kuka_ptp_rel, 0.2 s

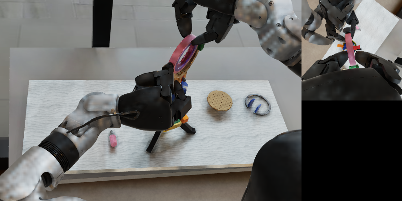R joints -111 -35 75 23 23 35 31, 357 24 327, -20 30 -93, 80 60 3, 11, tips -18 90 121, -16 109 113, -53 60 56. L joints -42 62 -51 -8 94 11 60, 325 52 252, 88 -48 1, -48 -88 1, 12, tips 1 73 125, 0 91 128, 42 40 58. Camera -135 202 780, 61 -16 -78, -8 -99 14

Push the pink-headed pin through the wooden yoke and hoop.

R: PTP_REL {A1 -0.55, A2 1.96, A3 0.26, A4 5.53, A5 0.14, A6 -2.47, A7 3.29}
R: GRIP(0.0)
L: GRIP(0.0)
